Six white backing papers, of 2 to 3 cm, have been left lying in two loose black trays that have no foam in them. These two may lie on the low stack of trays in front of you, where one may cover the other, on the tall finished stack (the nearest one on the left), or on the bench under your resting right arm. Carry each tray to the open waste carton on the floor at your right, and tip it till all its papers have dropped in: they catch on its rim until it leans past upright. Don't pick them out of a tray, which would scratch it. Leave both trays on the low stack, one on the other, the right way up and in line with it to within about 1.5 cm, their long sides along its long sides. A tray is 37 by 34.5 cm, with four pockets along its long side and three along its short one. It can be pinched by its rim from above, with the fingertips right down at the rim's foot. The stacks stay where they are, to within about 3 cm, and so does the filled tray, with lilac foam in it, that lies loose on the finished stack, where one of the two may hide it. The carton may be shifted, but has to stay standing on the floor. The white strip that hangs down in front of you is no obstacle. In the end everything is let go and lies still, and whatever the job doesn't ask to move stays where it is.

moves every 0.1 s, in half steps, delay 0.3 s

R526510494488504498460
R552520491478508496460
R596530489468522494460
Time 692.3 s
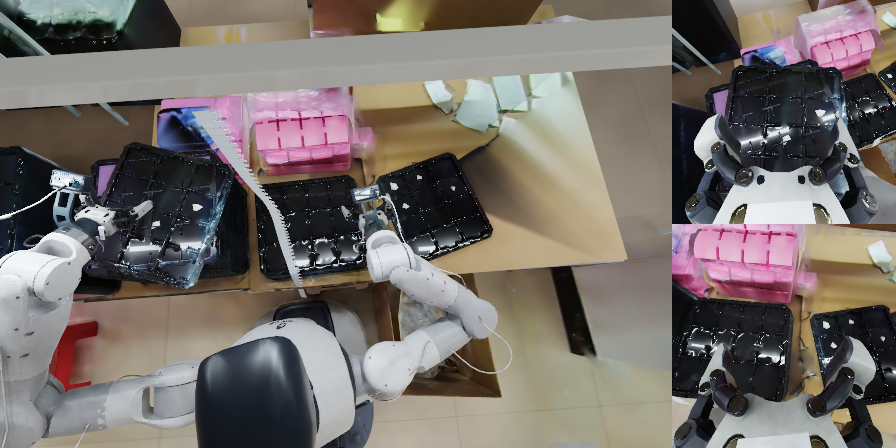C576 R518717319480557580597502523126e591720237 L375674310515556581598501481126e341674191

R624538484462532493460e533440448
R638542482462540495461
R644542482466544498475
R646544478466548502491
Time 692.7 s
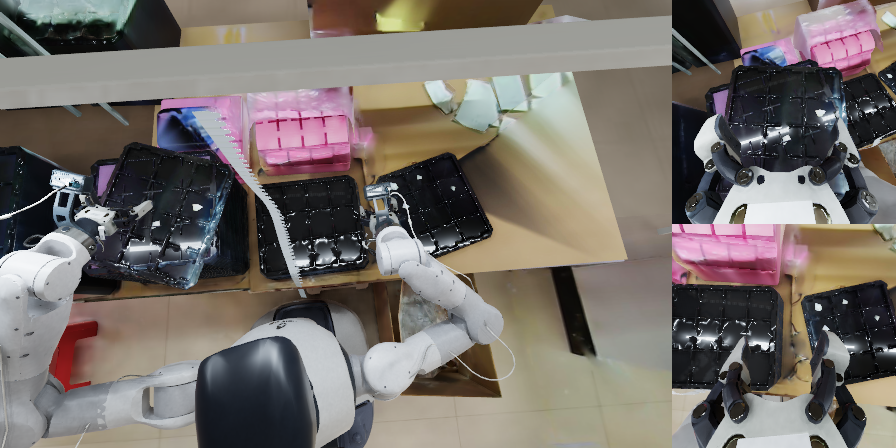C576 R534725316491574567599502511070e594715233 L375674310515556581598501481126e341674191

R662550474462556505500e515436440
R682560468460566509500e511436440
R707570461456578513500e507430442
R729584453452590517500e505438446
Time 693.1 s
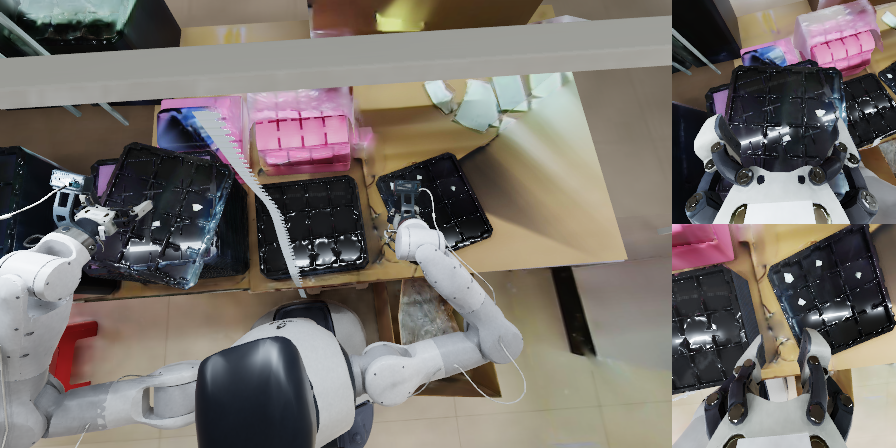C576 R552731313505585553600500491046e598704225 L375674310515556581598501481126e341674191

R749592445450600521500e503446454
R753606435452608525500e505466462
R741612431458608527500e502484474
R687624429466600528500e502492486
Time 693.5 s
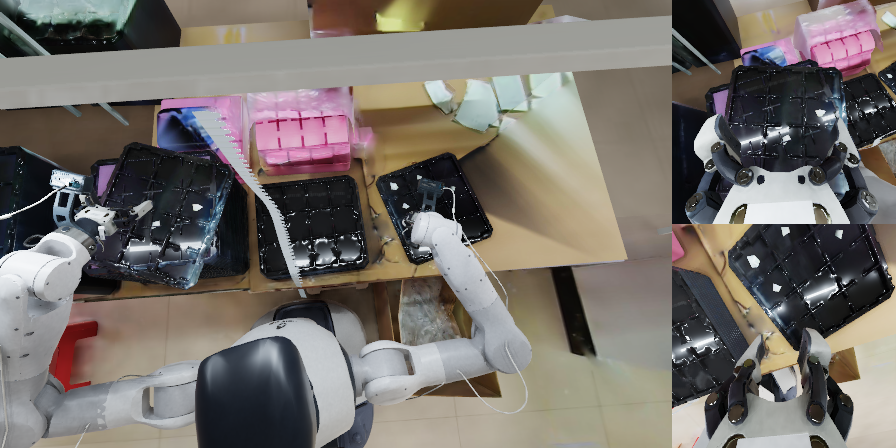C576 R572740310512593534593501464046e599698220 L375674310515556581598501481126e341674191

R617622440476578522500
R561604457484552514500e484446522
R550600465488546510500
R534586472490528504500
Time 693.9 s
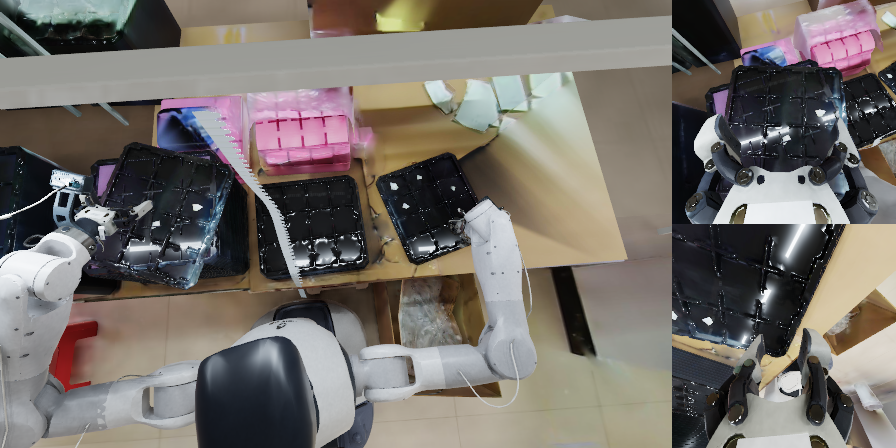C576 R603762300503600506555503416046e598693218 L375674310515556581598501481126e341674191

R516562484494508500500
R502530496e498500510
R500510500e496490508
R506500498
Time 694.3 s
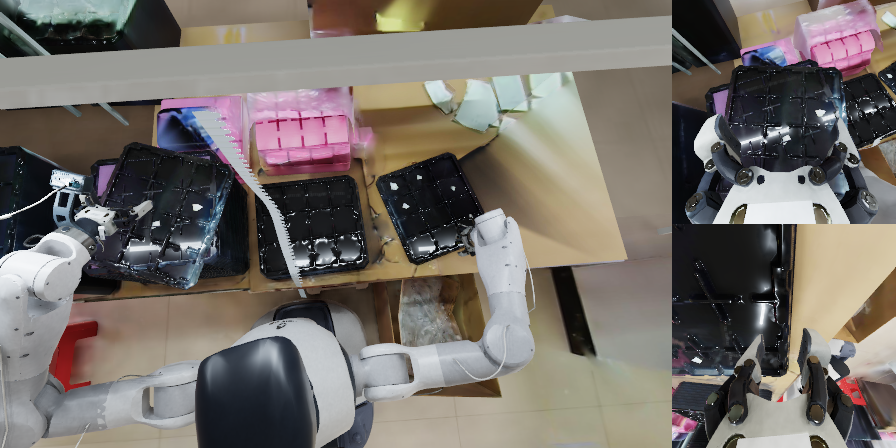C576 R610778295500600500537500407046e597689221 L375674310515556581598501481126e341674191

R504502498
hold
hold
hold
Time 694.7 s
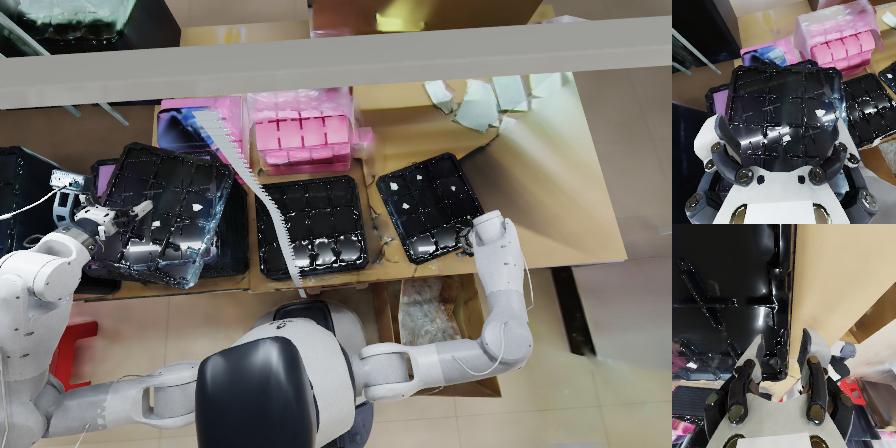C576 R609779295499600500537500407046e597689222 L375674310515556581598501481126e341674191

R502506502
R504512502
R500508502
R500508500e490480514
R500510502e488474518
R508510496
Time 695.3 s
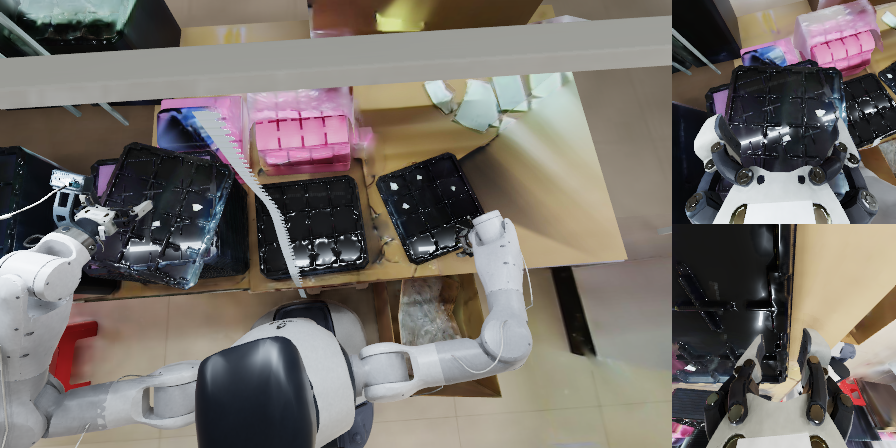C576 R610780295500600500537500407046e596689223 L375674310515556581598501481126e341674191

R504512496
R502512500
R500508502e488480516
R500510500e486474520
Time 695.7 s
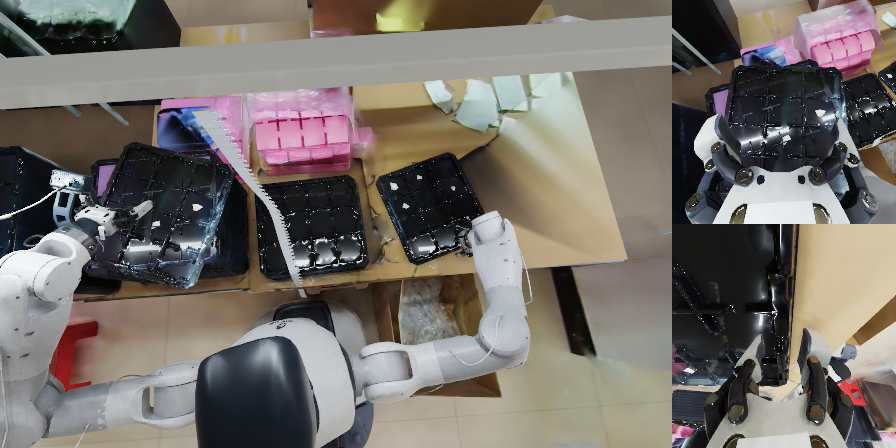C576 R610782295500600500537500407046e595686226 L375674310515556581598501481126e341674191

R508512496
R504512494
R500500500
hold
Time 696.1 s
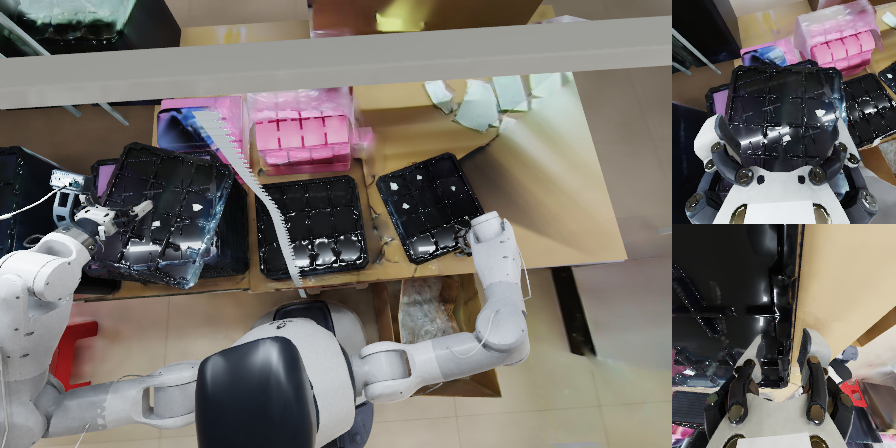C576 R610784296499600500537501407045e593684228 L375674310515556581598501481126e341674191

R500500500
hold
hold
R500502498500500500460
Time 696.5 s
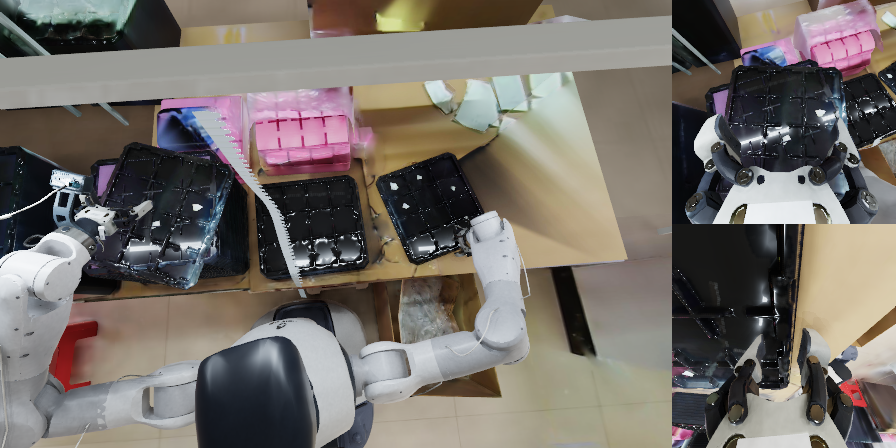C576 R610784296499600500537500407044e593684228 L375674310515556581598501481126e341674191

R500504498500500500460
R500504498500500500467
R498504498500500502483e494492506
R498488498500500502483e490478506
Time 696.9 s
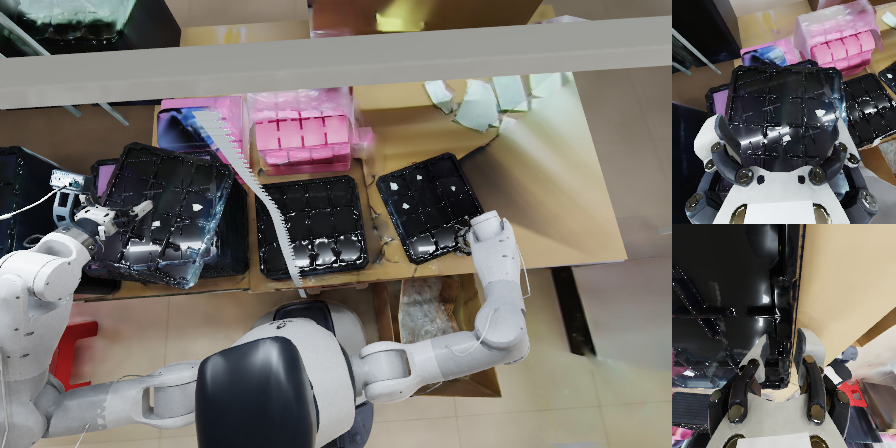C576 R610784296500600500537500407017e593684229 L375674310515556581598501481126e341674191

R500474498500500500483
R502454500
R504444504
R508452504e478460508
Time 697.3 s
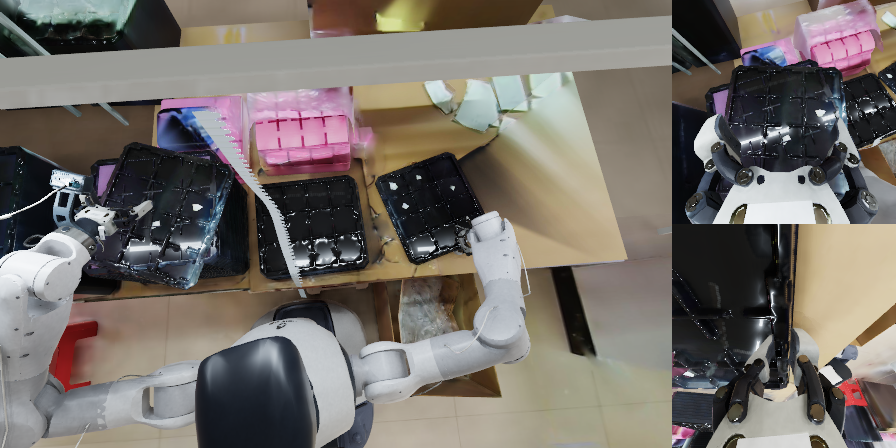C576 R610782296499600500537500407018e591681229 L375674310515556581598501481126e341674191

R510466504e476464512
R510484498
R504496498
hold
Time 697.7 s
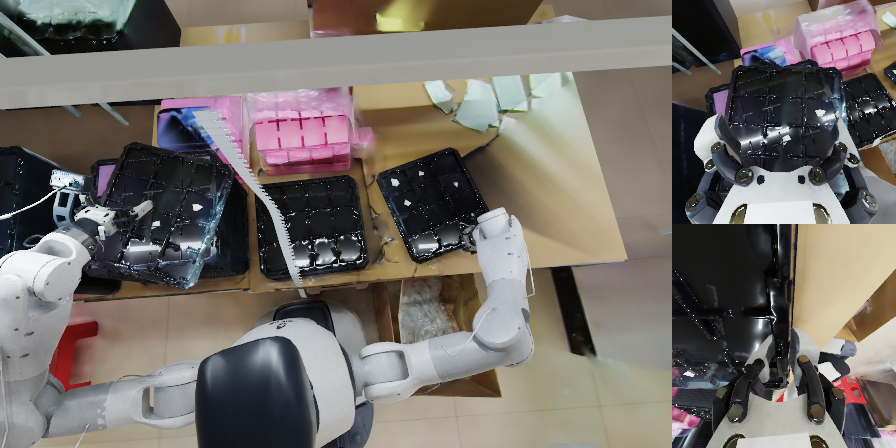C576 R611773296499600501537501407018e589676229 L375674310515556581598501481126e341674191

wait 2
R504478482502488506490
R509458460504478510490
R519436416502462510490
R522428380500448510490
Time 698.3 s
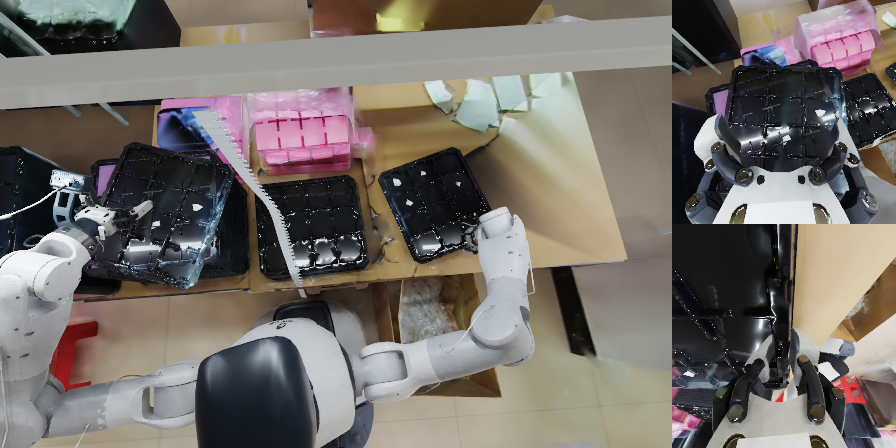C576 R611772295497600500540501408018e588672227 L375674310515556581598501481126e341674191

R526438358498442506490
R526452352496440502490
R526470350492440500490
R528480352490440500490
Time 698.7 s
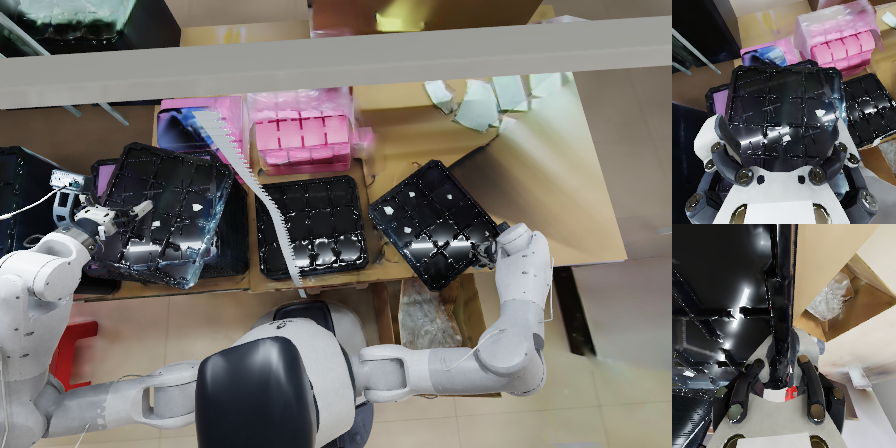C576 R616759274492600498570505429018e585664214 L375674310515556581598501481126e341674191

R532500354486440502490
R538512357484440502490
R554534367480444504490
R566550377478448504490
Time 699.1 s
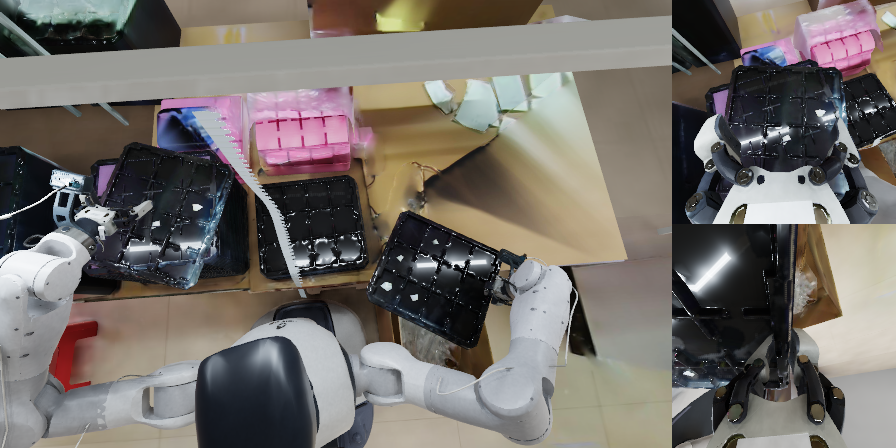C576 R621754248495599489592501462018e582657200 L375674310515556581598501481126e341674191

R585574409478466500490
R599588433480482496490
R607600451484494490490
R609602455486502486490
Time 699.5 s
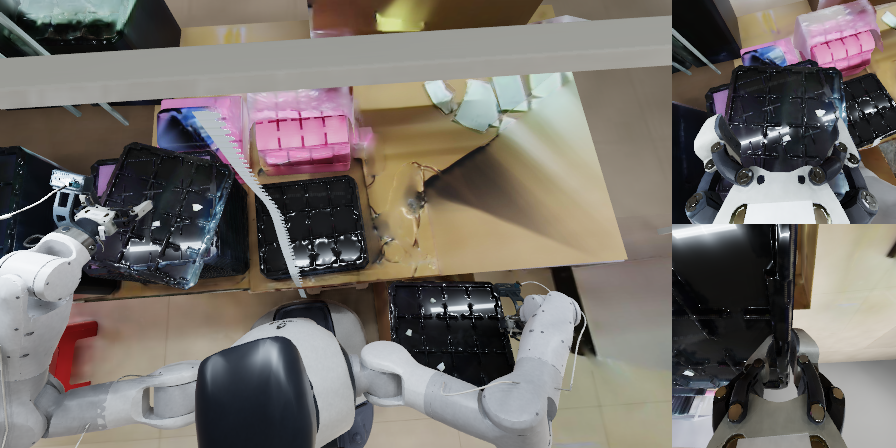C576 R634762222502597474600499501018e583661195 L375674310515556581598501481126e341674191

R605606453492508480490
R603606447496512476490
R593598437498512472490e525578542
R587592431500510468490e517572542
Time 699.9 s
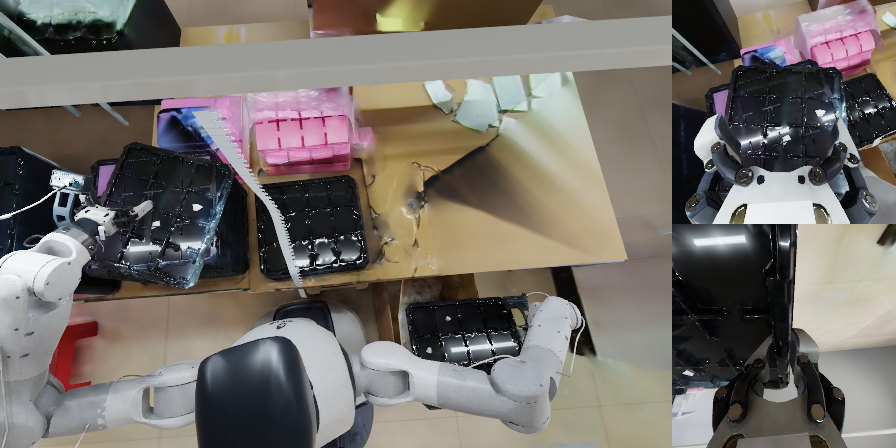C576 R658784212512593465599489505018e595679202 L375674310515556581598501481126e341674191

R571572421500508468490
R555562423504508470490
R535542430506510472490
R521530432506510472490
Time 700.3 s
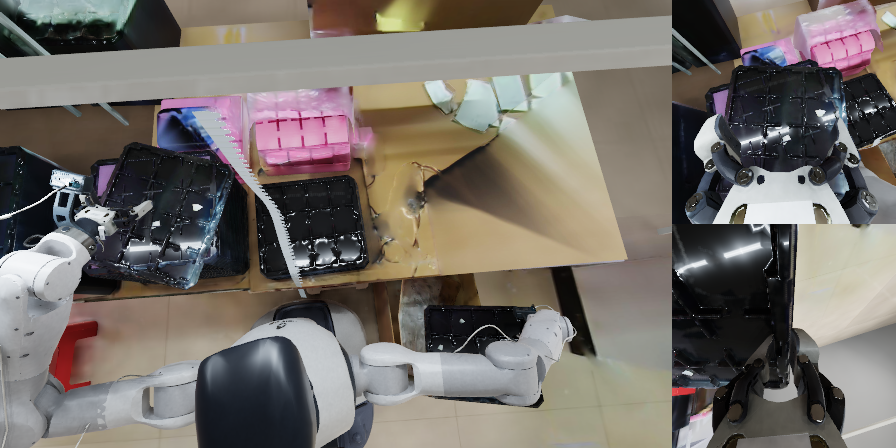C576 R676803201529590467595468497018e599692209 L375674310515556581598501481126e341674191

R503512444506510474490
R487504450506512476490
R479484462504514474490
R474470466500514472490
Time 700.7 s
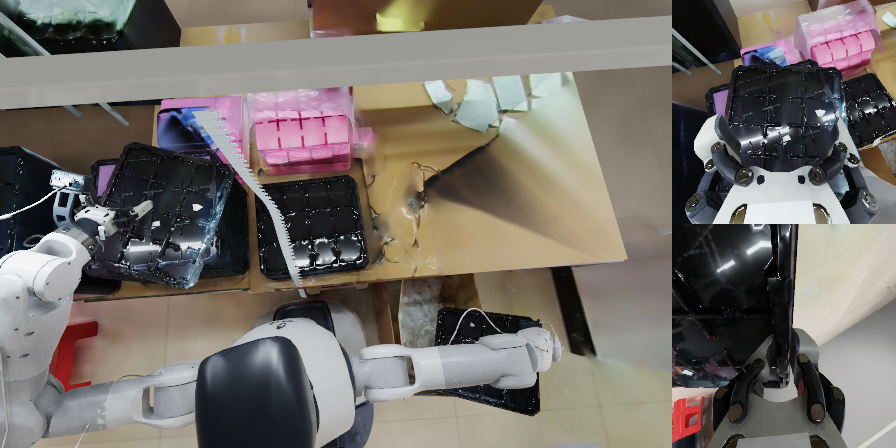C576 R682809191545584471585449486018e600696214 L375674310515556581598501481126e341674191

R464456478496514472490
R458448481492514474490e479460548
R452434503488512472490e471456564
R450418511480508470490
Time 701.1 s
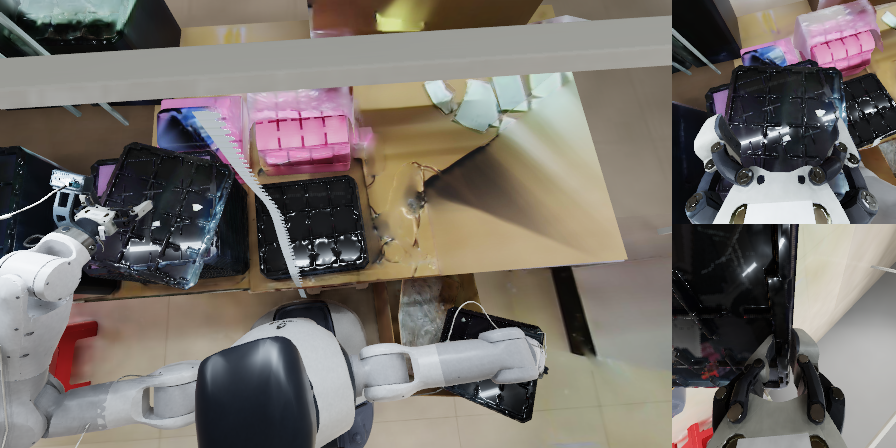C576 R678803184560573467570433477018e597690219 L375674310515556581598501481126e341674191

R437408539474506470490
R431400561470504468490
R427406589470498472490e439468591
R423414599466496474490e424486611
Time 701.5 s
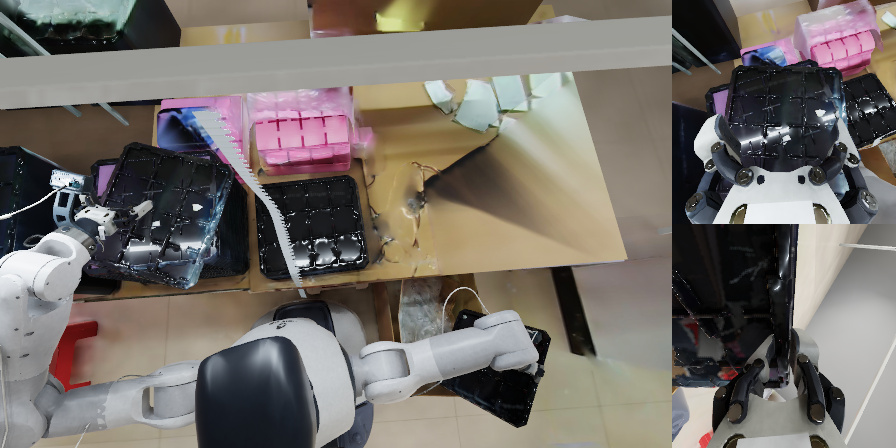C576 R669785186571553454550416482018e591681230 L375674310515556581598501481126e341674191

R419422607462492475490
R413432609462492477490
R407438609460494479490e350546638
R407438609454494477490
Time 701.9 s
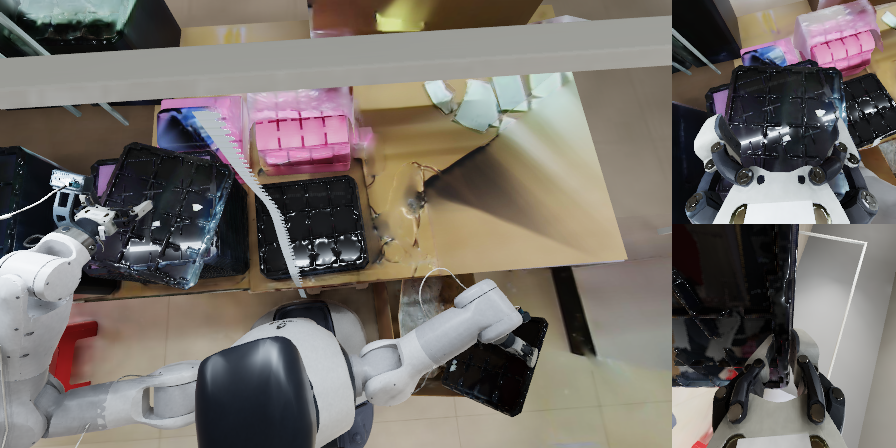C576 R654765204580524445531405503018e575677248 L375674310515556581598501481126e341674191

R413438597452496477490
R421436589454498477490
R431428577454502475490e349588538
R437422571456504473490e368588518
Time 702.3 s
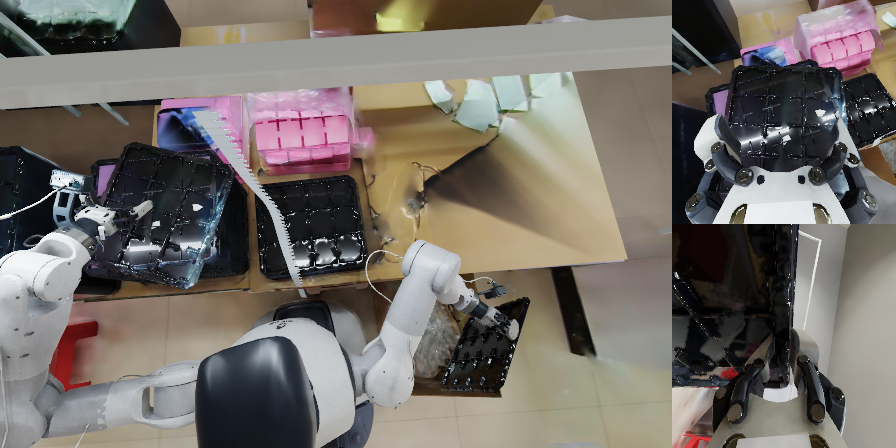C576 R635752224581495442516406531018e548686269 L375674310515556581598501481126e341674191

R445414563458504467490
R449412557460504467490
R451410547460506467490
R453408543462508465490
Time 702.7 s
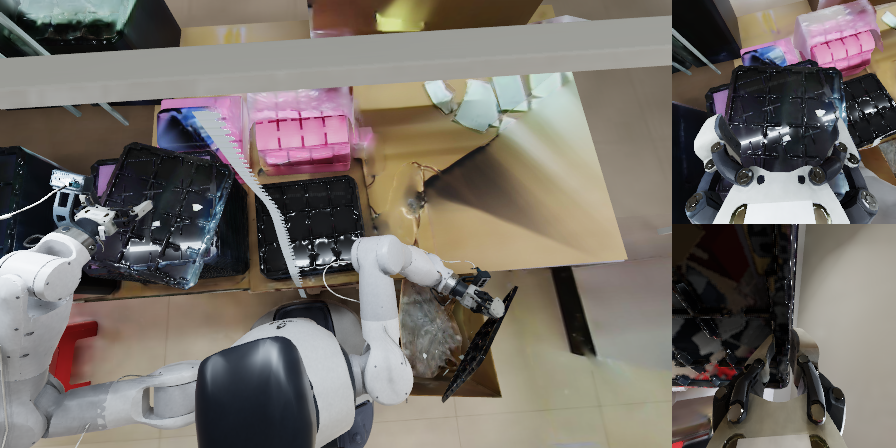C576 R621736238575463445502418557018e523701275 L375674310515556581598501481126e341674191

R458406533464510464490e460564487
R462406525466510464490e464572484
R470422518472508470490
R478440508478506476490
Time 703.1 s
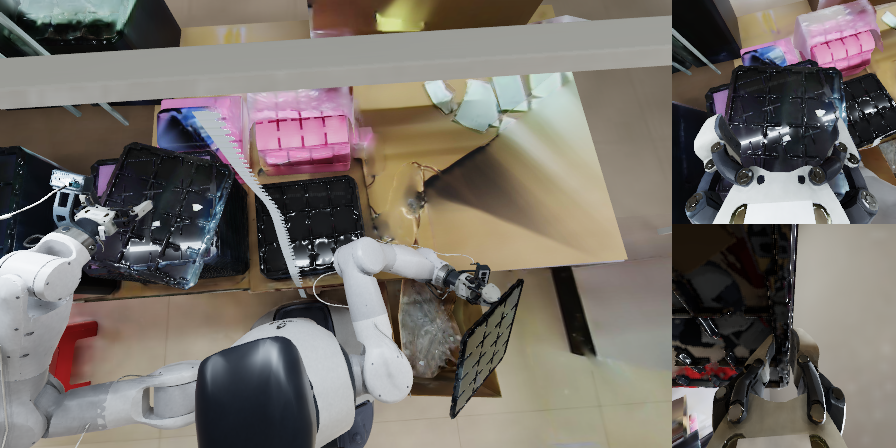C576 R612718246560434454490437577018e513712273 L375674310515556581598501481126e341674191

R490468502488504488490e492532492
R496486500496502496490
R500496502
hold
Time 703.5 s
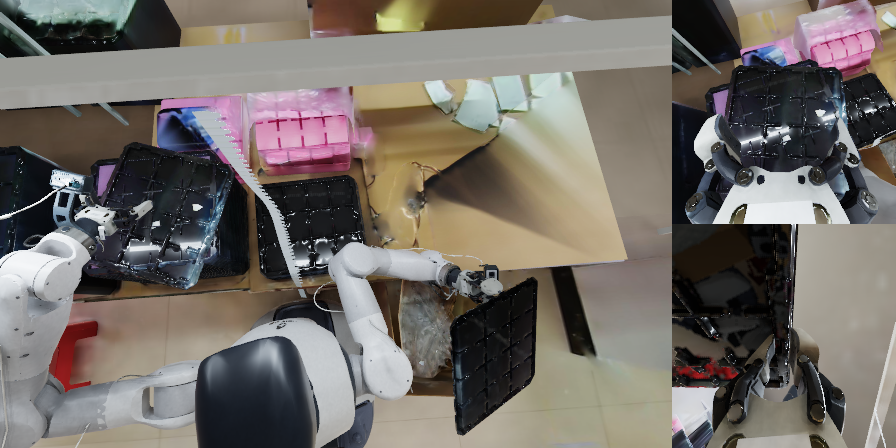C576 R607707248546420462485451586018e509720271 L375674310515556581598501481126e341674191

hold
R518484510504500508490 L522518488486502504460
R536472520510502516490 L542534475472502506460
R553450539524502530490 L575554457454504511460
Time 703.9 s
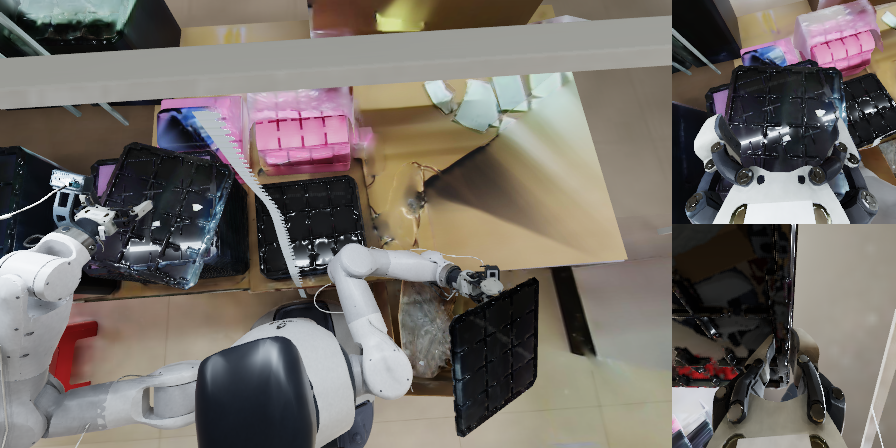C576 R607706249546420462485451586018e509720271 L375674310515556581598501481126e342671192

R565440553531502542490 L599570443440504515460
R555426561535500544490 L611568435434506519462
R543422563535498544490 L613560436434506519475
R529418562535494544490 L597552447444506515490
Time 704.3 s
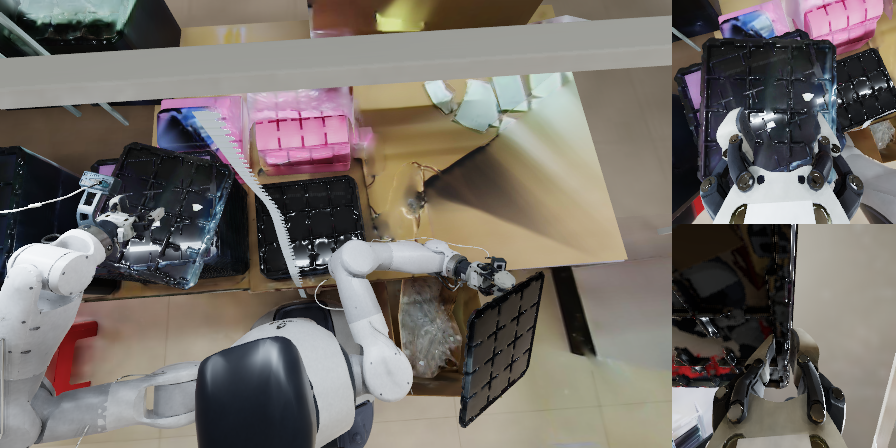C576 R617699256561436452499440580018e509707272 L390685301514579559598499478071e350658195

R519416560537492545490e509354454 L579550459454504511500e589436555
R505424556539488543490e513362444 L544548477474502508500e558462527
R499438550541486543490 L516546492492500506500
R491456550539486543490 L502530496
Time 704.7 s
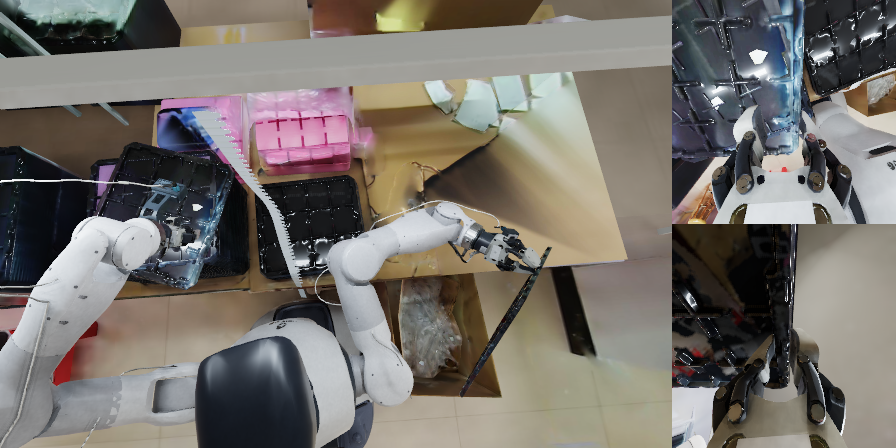C576 R624685268577471443521427565018e510682268 L410696289508597522597498474047e364642205

R485464554539484539490 L502514496
R477478556539482539490 Le514490492
R471488554539480539490e519438446 Le518486490
R459500553539480539490e517442446
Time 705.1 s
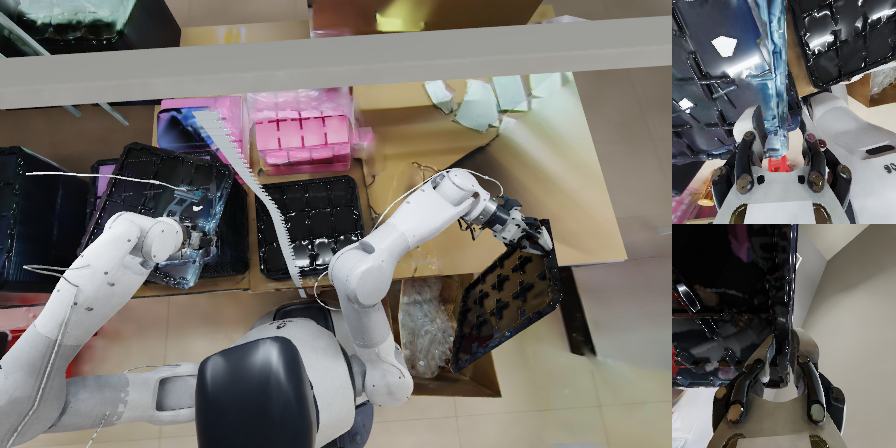C576 R622676278585511448539421547018e512662257 L412702288505598518597500474047e370638207

R451512553539482541490
R437528555537482541490
R427538553537484541490
R409554551533488542490 Le516488490
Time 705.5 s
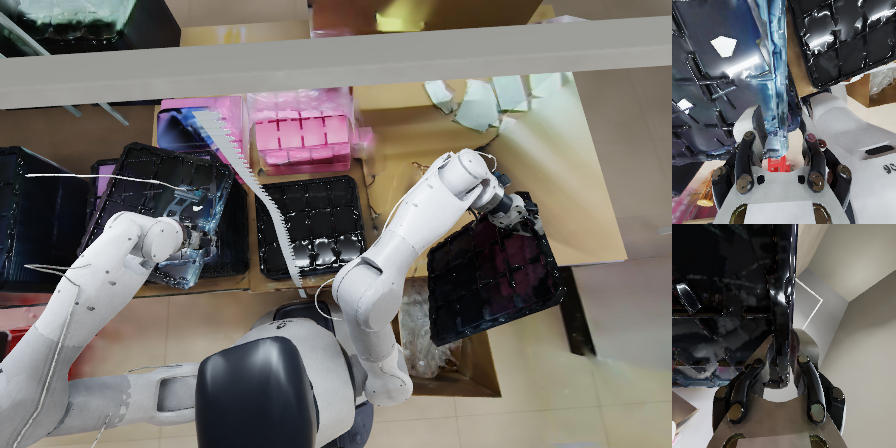C576 R614678289582547467557424531018e514652248 L412702288505598518597500474047e372636207

R397568549529492544490e515468454 Le520486488
R391578543523494542490e519472458 L496500500
R385586540519496542490
R386590534511498538490
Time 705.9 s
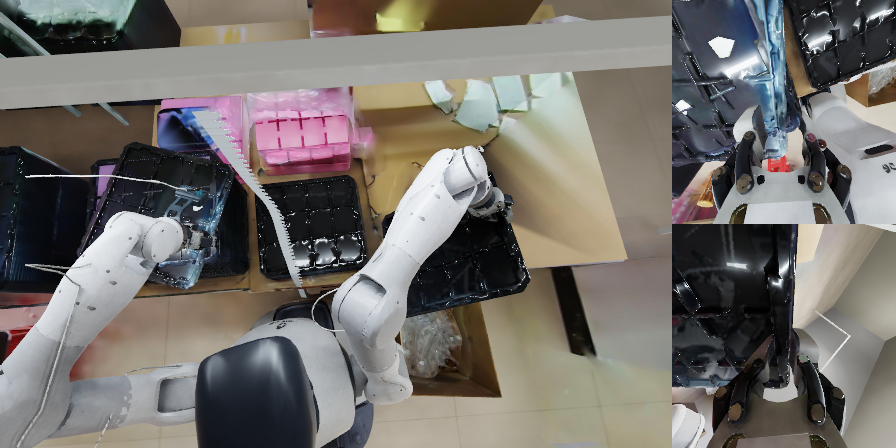C576 R597689299565575488575437519018e515647241 L412702288505598518597500474047e373636206

R388592528508500534490e518492490
R388592526504500532490e526494496 Le514492492
R384596526500498534490 Le516490492
R386598524498496532490 L496498500
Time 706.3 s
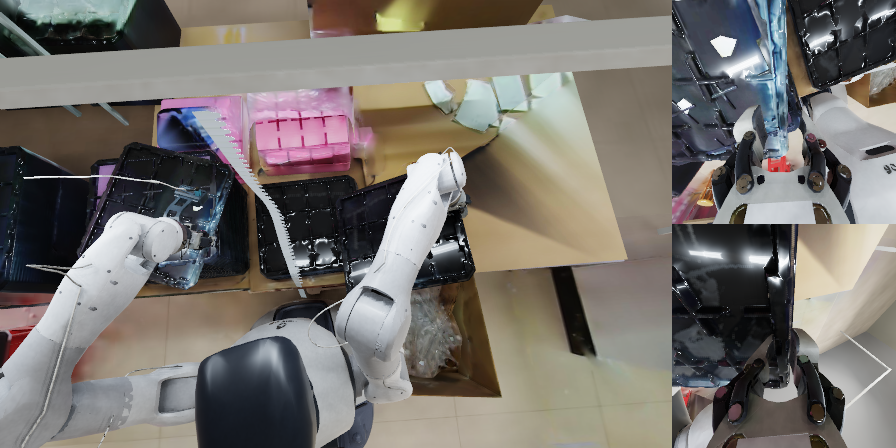C576 R575707307543590498590458514018e517644237 L412702288505598518597500474047e375635205

R390600521496498530490
R392600519494500528490e532516532
R392602517494500528490e537520539
R384602516494498530490
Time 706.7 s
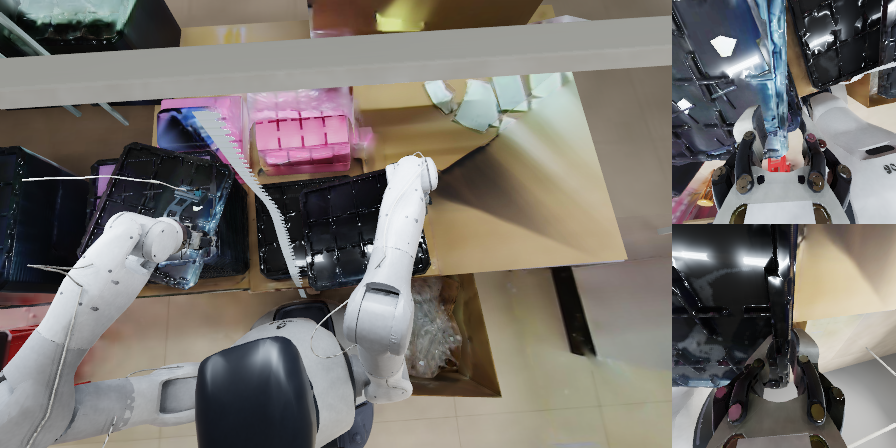C576 R552725312521598498597479514018e520645240 L412702288505598518597500474047e376634204

R384600514494500528490 Le514492494
R408592513496502524490 Le518490492
R430582511498502518490e521530538
R458566505500502510490e524524528
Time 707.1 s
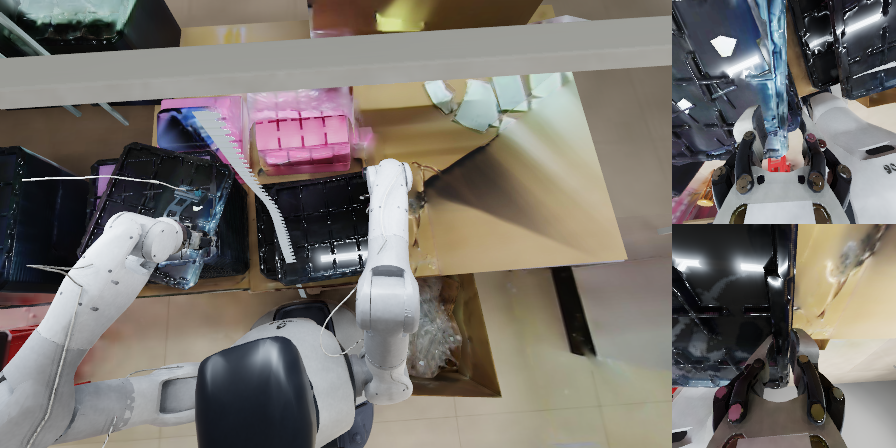C576 R530745316502600495599499514018e524650247 L412702288506598518597499474047e377633204

R470554502500500508490
R488528498
R496512496
hold
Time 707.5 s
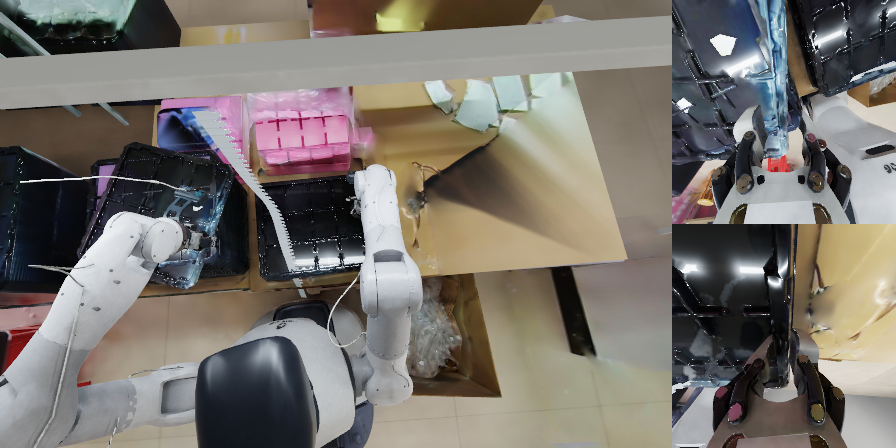C576 R520758318493600495599507513018e526655253 L412702288505598518597500474047e379632204

hold
R498504508
R496510516
R494514520
R494514520
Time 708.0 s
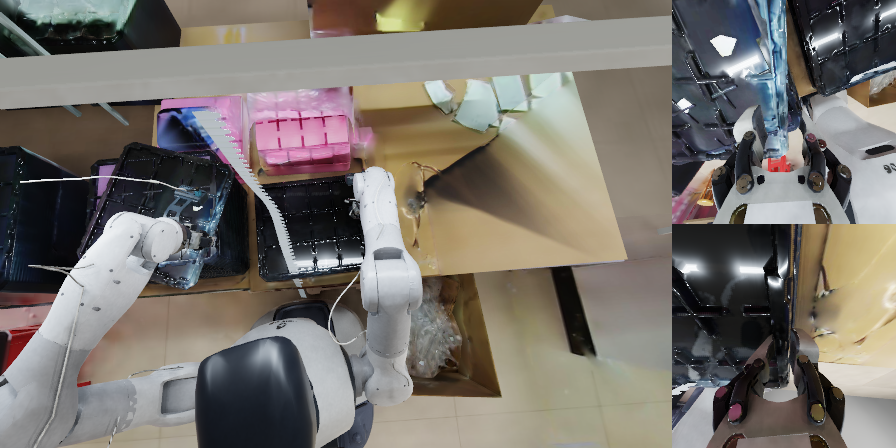C576 R520760318493600494599508513018e526656255 L412702288505598518597500474047e379632204

R496514512
R498516504
R500514500
R500510500
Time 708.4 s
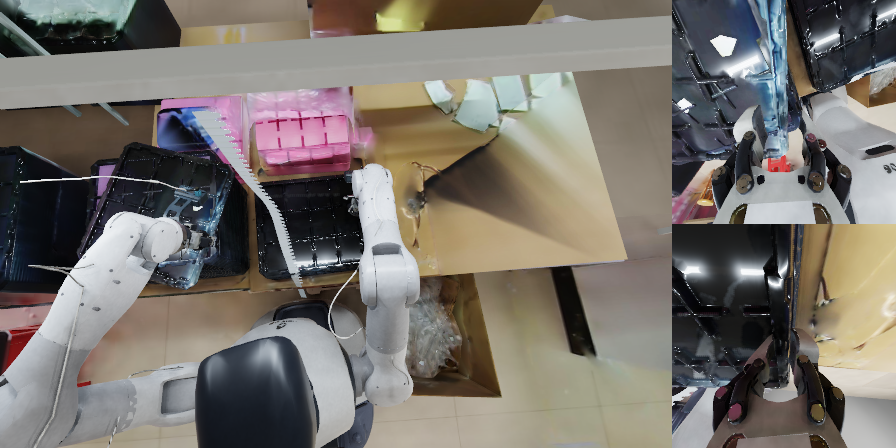C576 R519763321493600494599508513018e526659258 L412702288505598518597500474047e379632204

R500506500
hold
hold
hold
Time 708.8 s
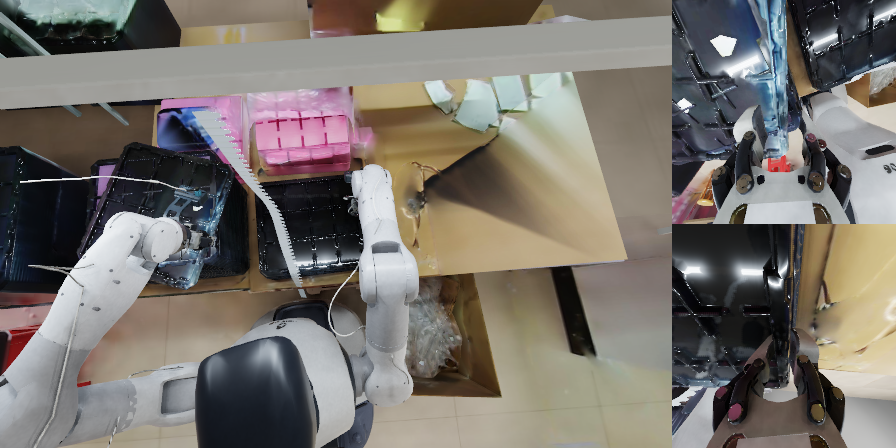C576 R519765321493600494599508513018e526660259 L412702288505598518597500474047e379632204

hold
L502506502
L502512502500498500500
L502512500
L500514500
L502516502500498500500
L500512500
